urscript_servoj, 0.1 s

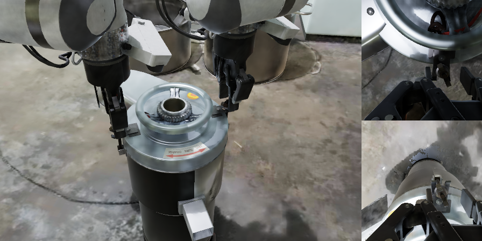R joints 20 26 0 -139 -1 166 -85, 445 -144 -22, -1 -1 -100, -97 -24 1, 44. L joints -36 26 5 -144 -10 169 -126, 391 83 -28, -1 -1 -100, -97 -23 1, 44. Camera -130 -3 428, 75 -5 -66, -8 -100 -1
servoj([0.3439, 0.4616, 0.0036, -2.4340, -0.0115, 2.8977, -1.4779]) # right
rq_move(128) # right
servoj([-0.6325, 0.4476, 0.0907, -2.5071, -0.1832, 2.9511, -2.2048]) # left
rq_move(127) # left

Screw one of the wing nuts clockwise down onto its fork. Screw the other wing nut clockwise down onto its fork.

servoj([0.3405, 0.4739, 0.0100, -2.4255, -0.0121, 2.9090, -1.4866]) # right
rq_move(127) # right
servoj([-0.6480, 0.4436, 0.1039, -2.5096, -0.1796, 2.9554, -2.2239]) # left
rq_move(126) # left
